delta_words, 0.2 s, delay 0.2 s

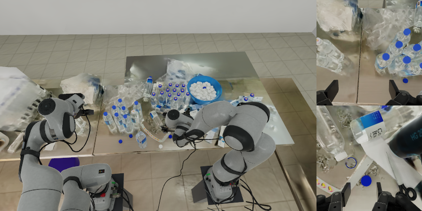R 81 1147 539, 1 99 17, 100 -1 0, 50. L -456 842 515, -4 89 45, 100 0 7, 90. Camera 1236, -1 83 56, 100 1 0

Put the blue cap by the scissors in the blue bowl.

R right 3 down 21 near 12 tipaway 1 tipleft 1 close 1
